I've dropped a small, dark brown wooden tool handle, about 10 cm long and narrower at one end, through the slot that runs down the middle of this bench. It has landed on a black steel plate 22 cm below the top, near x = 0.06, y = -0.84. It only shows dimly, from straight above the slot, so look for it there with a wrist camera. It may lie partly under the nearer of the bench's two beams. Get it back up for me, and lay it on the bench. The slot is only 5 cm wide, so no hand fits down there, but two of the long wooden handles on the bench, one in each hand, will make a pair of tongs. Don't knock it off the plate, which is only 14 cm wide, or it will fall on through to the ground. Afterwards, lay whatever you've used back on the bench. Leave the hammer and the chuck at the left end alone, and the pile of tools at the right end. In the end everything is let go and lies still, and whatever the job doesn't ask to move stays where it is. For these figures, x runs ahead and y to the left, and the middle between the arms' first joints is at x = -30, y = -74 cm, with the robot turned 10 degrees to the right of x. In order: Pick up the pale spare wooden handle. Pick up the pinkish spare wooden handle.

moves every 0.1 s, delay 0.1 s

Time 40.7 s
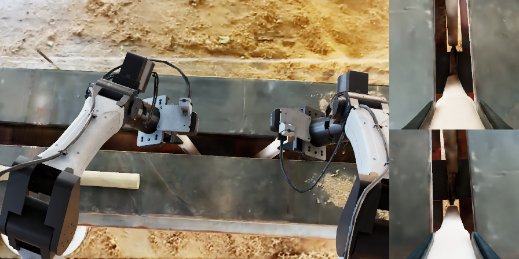C572 R545750325441581506507498600031 L492747328559580497492502400035

R496501501500500504490 L501505495499501496490
R495501500499500504490 L502505494499501496490
R495501500499500505490 L502505494499501497490
R495499499499500505490 L502503493499501497490
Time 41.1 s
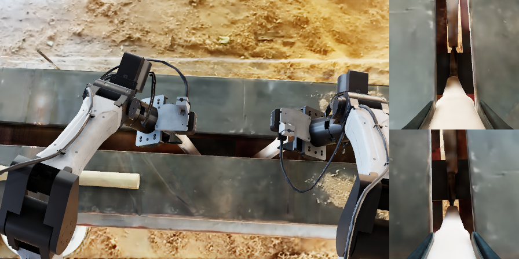C572 R545750325441580506507498600031 L492747328561579497493502400035

R496497499499500505490 L501501493
R493491498499499505490 L498496493498500499490
R491486498499498505490 L495491493497499499490
R486476496499497505490 L490482493495498499490
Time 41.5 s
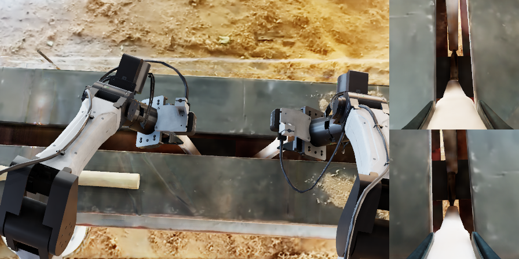C572 R545750325441580506507499600031 L492747328563577497493502400035

R483466497501496505490 L486472493494496499490
R479453495501495504490 L484456493493496498490
R478444493501494503490 L485441495493495498490
R484435499499495502490 L491425498497496496490
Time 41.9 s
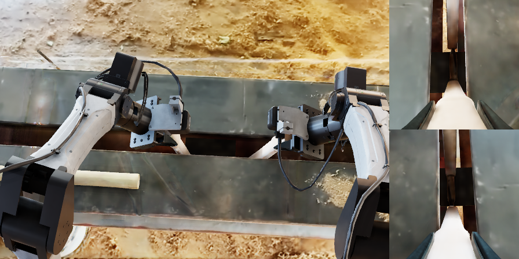C572 R542743323438579503505500600031 L488744327562578494496495400035

R489433504496496502490 L495418496500498496490
R493430503498498502490 L499414492502499495490
R494435497498498502490 L500414490502499495490
R495443481505498502490 L499417476507499495490
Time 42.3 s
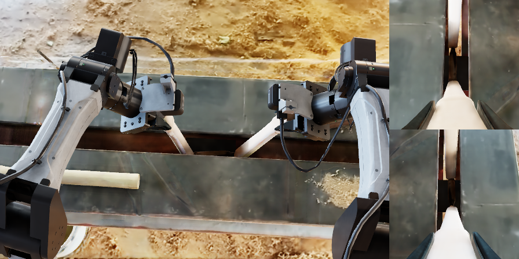C572 R539723327438579504503497600031 L487728330563578497498497400035

R496444471512498500490 L498419464514499496490
R498448460516498498490 L496426453518499497490
R499446455519498497490 L497433450519499498490
R500456460517499497490 L497449458516499500490
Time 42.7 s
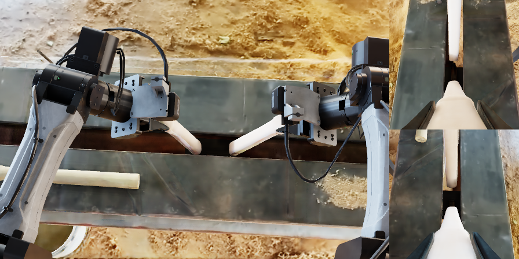C572 R537703318435575512502486599031 L487702320568573506498511401035

R501468468514499497490 L496463470514498501490
R503480475510500496490 L495474477511497502490
R504485477508501496490 L494478477510496502490
R505492471506501496490 L494482471510497502490
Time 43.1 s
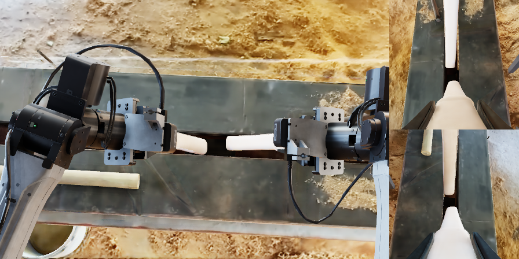C572 R535690306435572522501471596031 L488691308569571514496522403035

R505495464505502497490 L494484465509497501490
R506499470504502497490 L494487472508497501490
R505503469503502497490 L494492473506497501490
R505507469502502497490 L494498473505497501490
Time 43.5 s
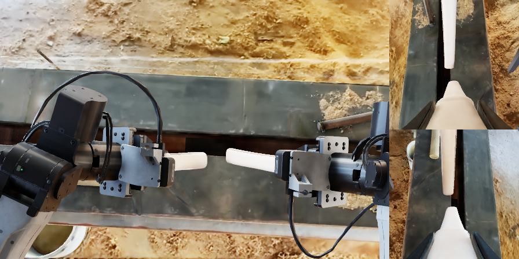C572 R534688295435571526502468595031 L487688297570570516495527404035

R506509476500502497490 L494501478504497501490
R506509480500501496490 L494500482505497500490
R506511485500501497490 L495500486505498500490
R506515490499501497490 L496503492504498500490
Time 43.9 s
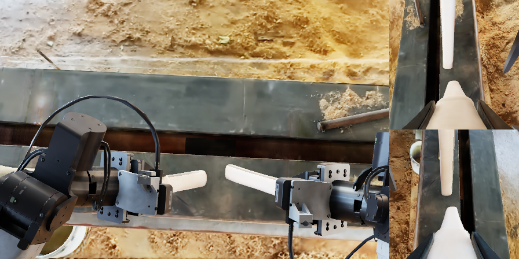C572 R534689286435571527503467594031 L487690288570570515494526404035

R507513496499501497490 L497502498504498500490
R507510502500501496490 L497500505505497499490
R507509505500501496490 L497499508505497499490
R507508506500502495490 L496497508505496501490
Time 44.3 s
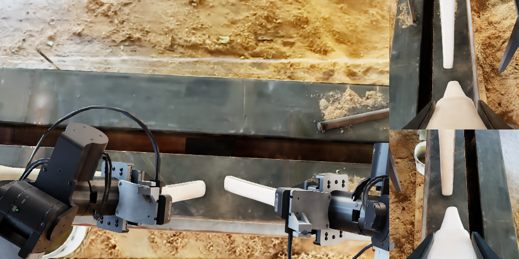C572 R534693282434571525504470595031 L486693284570570513493525403035

R508507507500502494490 L496498507504496503490
R508506506501502492490 L496498506504496505490
R508506505500503491490 L494498507504494507490
R508503504501503490490 L494494506505494508490
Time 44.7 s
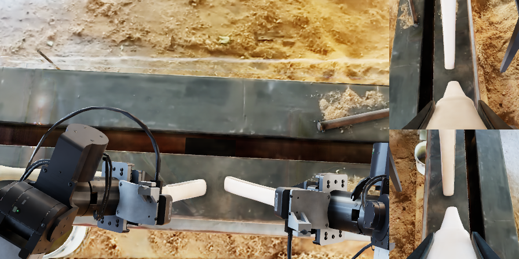C572 R534693282434571525504470595031 L487693284570570513493525404035

R508499502502503490490 L493491505505494508490
R508491499505503490490 L492485501507494508490
R508484498507503491490 L493478498508494506490
R508486499506503491490 L494479499508495504490
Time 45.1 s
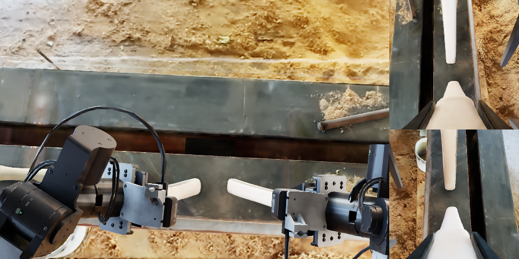C572 R534692281437573526504470595031 L487692283566574515492526404035

R508492500504503492490 L493483503507495502490
R508500502501503493490 L492488505506495502490
R509502504500503493490 L492489504506495501490
R509502505501502493490 L493488505506495500490
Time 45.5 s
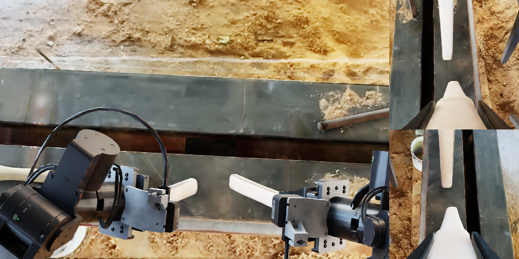C572 R534689280438573529504467594031 L487691282564575516492527404035

R509502505501502493490 L494488505506496500490
R508501505501502494490 L495488504506497500490
R506501505501501495490 L497491504505498500490
R504501504501501497490 L498496502
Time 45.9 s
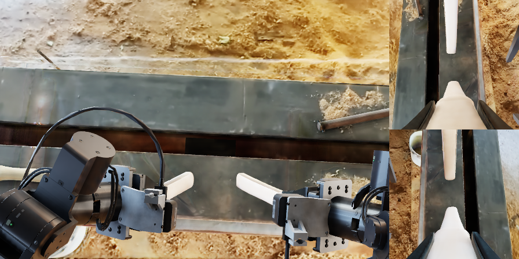C572 R535689281441575530504466594031 L486688283563575521494531405035

R502501502
hold
hold
hold
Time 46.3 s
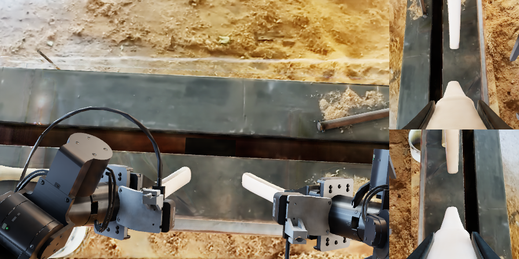C572 R536690281443576530504466594031 L485688283563575523495533406035

hold
hold
hold
hold
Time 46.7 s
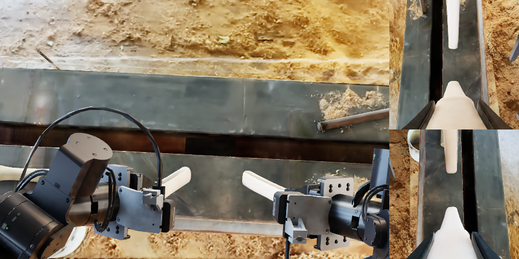C572 R536690281443576531504465594031 L485688283563575523495533406035

hold
hold
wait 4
R501498507 L498497510499500499490
R503496514498500501490 L495494519498500500490
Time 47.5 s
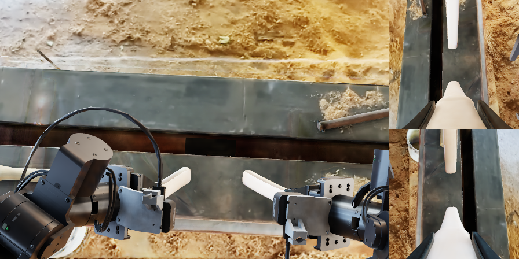C572 R536690281443576531504465593031 L485688283563575522495533406035

R506494524 L490492531496500500490
R508493531498499501490 L485493535495501500490
R508494527 L486497527494503500490
R508496526498499501490 L486500523493505500490
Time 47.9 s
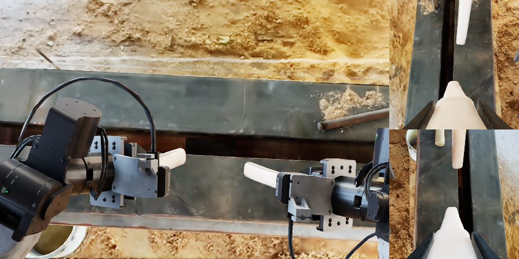C572 R537689287443577529504467594031 L483685294562575524499531405035

R508497524 L486501520493506499490
R508497523498499501490 L486501519493505498490
R507499520 L487503515493505498490
R506500516498498501490 L490504509493506498490
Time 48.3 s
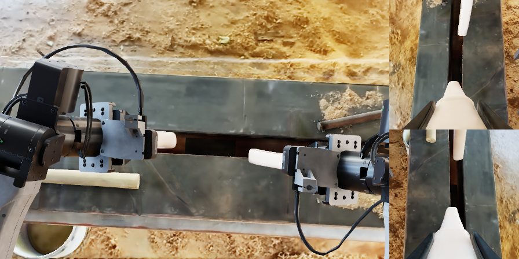C572 R540688296443577528505469595031 L478684306562576521500527404035

R505500512 L492504505493505498490
R504500510 L494504502494504498490
R503500506 L496503498494504498490
R503499505499499501490 L496502497494503497490
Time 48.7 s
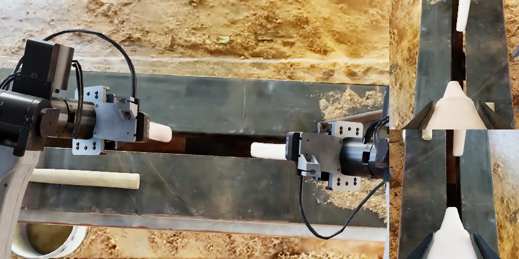C572 R541689301443578526504471595031 L475685312562576518497525403035

R503499506 L496502498494503497490
R503499507 L495503499494502497490
R503500506498499501490 L496504499494502497490
R503500506 L496503499494502497490
